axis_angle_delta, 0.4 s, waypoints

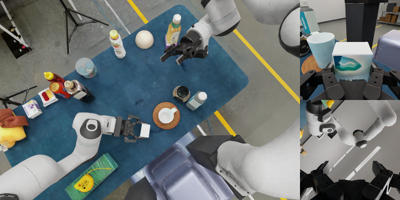R 472 -236 361, -18 97 15, -69 -23 69, 85. L 322 4 91, -64 -69 -33, -73 68 0, 60. Camera 276 -6 985, 17 -12 -98, -57 -82 0

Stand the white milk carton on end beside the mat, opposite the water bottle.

right position: 0.0 0.0 0.0; rotation: 0.41 0.91 0.04 0.1
left position: 0.2 -0.1 -1.9; rotation: 0.90 -0.44 -0.02 0.2; gripper: 2.1
